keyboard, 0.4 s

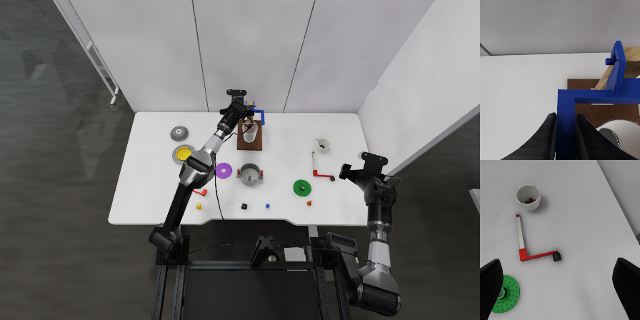R 424 788 380, 16 71 68, 96 5 -28, 89. L -9 869 703, -2 82 57, 100 3 -2, 14. Camera 1043, 1 88 47, 100 -1 0

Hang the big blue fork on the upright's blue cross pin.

L> d1 w1 x14
